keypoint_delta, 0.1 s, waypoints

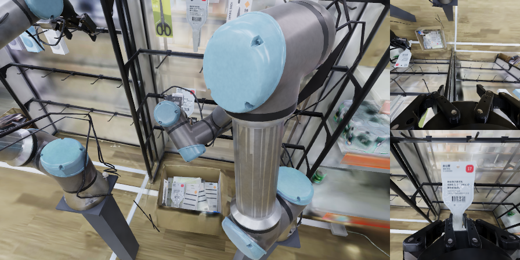R -52 625 691, 10 73 68, 99 0 -14, 30. L -403 308 786, 6 88 47, -99 -1 14, 87. Camera 1453, 0 70 71, 100 0 0

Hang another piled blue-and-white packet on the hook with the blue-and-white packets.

R510391508512491508491492510 L500500500496500501504500499
